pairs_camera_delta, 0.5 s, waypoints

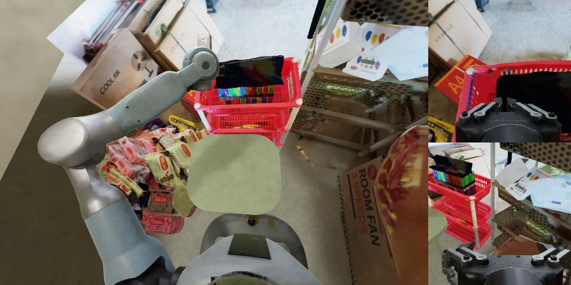R 657 47 358, -21 -45 87, 89 -46 -3, 104. L 9 -292 741, 15 -32 94, 99 3 -15, 9. Camera 1330, -19 -37 -91

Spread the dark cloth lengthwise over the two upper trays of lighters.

L: position x=+1 y=+2 z=+1 rotation rx=-0.4 ry=+0.2 rz=+0.5 grip=+33
